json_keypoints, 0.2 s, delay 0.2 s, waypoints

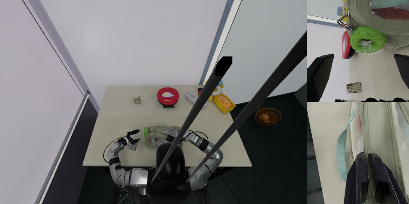R 264 -18 157, 17 71 -68, 97 -24 -1, 4. L 286 183 160, 59 -76 -28, -34 8 -94, 82. Camera -115 50 1042, 62 4 -78, 4 -100 -2
{"right": {"points": [244.2, -102.8, 239.0, 252.5, -14.8, 157.0, 275.7, -20.5, 156.6]}, "left": {"points": [215.5, 273.4, 193.6, 268.9, 186.6, 112.2, 303.7, 178.4, 207.6]}}

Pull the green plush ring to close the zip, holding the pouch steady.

{"right": {"points": [244.5, -111.0, 240.1, 251.2, -22.7, 158.5, 270.8, -26.6, 158.4]}, "left": {"points": [207.1, 272.5, 184.4, 265.6, 189.2, 103.0, 288.8, 172.3, 200.7]}}
